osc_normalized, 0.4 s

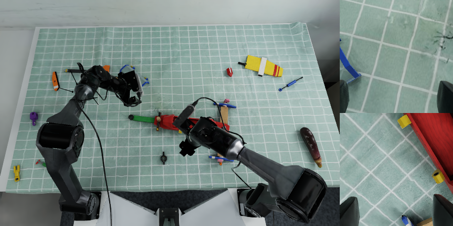R 203 -87 131, 13 3 -99, 74 -67 8, 60. L 416 131 78, 10 -49 -87, -97 -25 3, 74. Camera 6 0 928, 36 -1 -93, -2 -100 0

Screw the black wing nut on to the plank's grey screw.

[-0.069, 0.250, -0.077, -0.059, 0.062, 0.450, -0.18, 0.009, 0.010, -0.011, 0.005, -0.007, 0.013, -0.43]
